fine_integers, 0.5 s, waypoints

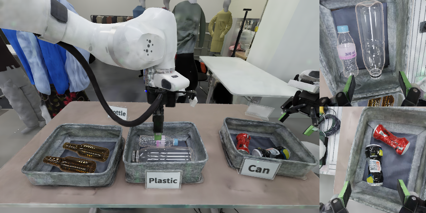R 410 -499 161, -19 42 -89, 98 13 -15, 87. L 381 3 161, -15 0 -99, -99 -1 15, 83. Camera 39 7 494, 83 -2 -56, -1 -100 3
40961,-49856,16057,-18092,-19915,-2538,8700,38142,261,16140,21497,-21349,-1609,8283

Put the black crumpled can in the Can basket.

done
